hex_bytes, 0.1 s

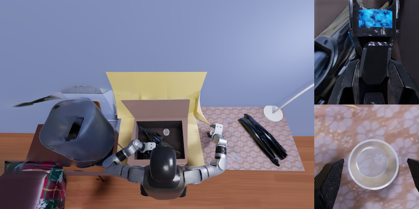R 382 1192 386, 14 86 49, 96 0 -27, 74. L -38 1148 252, 69 72 -9, -8 -5 -100, 32. Camera 1219, -2 88 47, 100 2 0

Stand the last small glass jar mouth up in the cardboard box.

8067FB8018008008001747E280E8157F97D480DB06
